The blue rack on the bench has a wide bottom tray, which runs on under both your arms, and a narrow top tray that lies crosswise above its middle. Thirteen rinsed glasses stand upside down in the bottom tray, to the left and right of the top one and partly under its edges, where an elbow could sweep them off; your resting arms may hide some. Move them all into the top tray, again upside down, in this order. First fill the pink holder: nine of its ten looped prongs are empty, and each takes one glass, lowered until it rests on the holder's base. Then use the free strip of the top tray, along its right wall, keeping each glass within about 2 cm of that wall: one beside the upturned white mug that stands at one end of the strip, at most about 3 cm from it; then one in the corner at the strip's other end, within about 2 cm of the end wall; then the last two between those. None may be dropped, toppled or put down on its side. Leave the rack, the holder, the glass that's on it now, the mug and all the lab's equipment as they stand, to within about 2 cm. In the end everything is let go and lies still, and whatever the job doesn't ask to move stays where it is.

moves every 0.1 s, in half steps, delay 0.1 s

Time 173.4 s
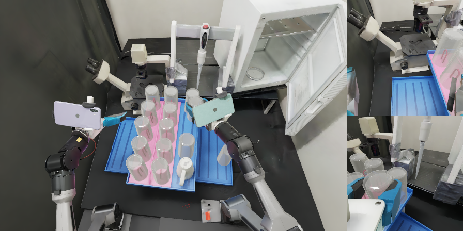C556 R520666376464534587592500539056 L430663367514545588599500485116

R465566510491494503490
R481562506494498500490
R490554505
R494546504
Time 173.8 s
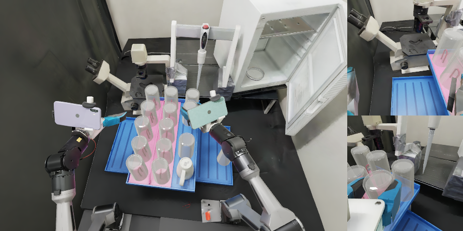C556 R516675377461536585591503541056 L430663367514545588599500485116

R496540505
R497528503496500499516
R497518503498500499516
R497514501496500499514
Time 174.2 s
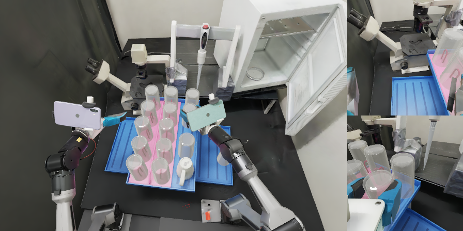C556 R516677377462535585592503540070 L430663367514545588599500485116

R496522499494500498500
R497530495491500497500
R497532495491498495500
R499530496493498496500
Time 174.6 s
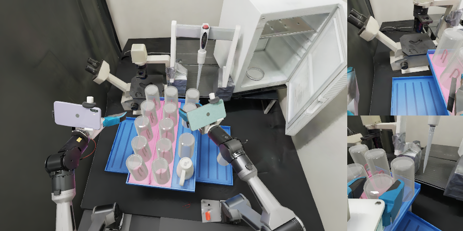C556 R515676378462534586592503540070 L430663367514545588599500485116

R499528497493498496500
R499526497492500497500
R504516493494500498500
R508504488
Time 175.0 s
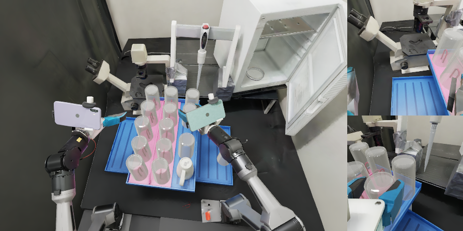C556 R515678377461536585591503540070 L430663367514545588599500485116

R513486479
R520470471
R530458459499504504500
R537450451498506506500
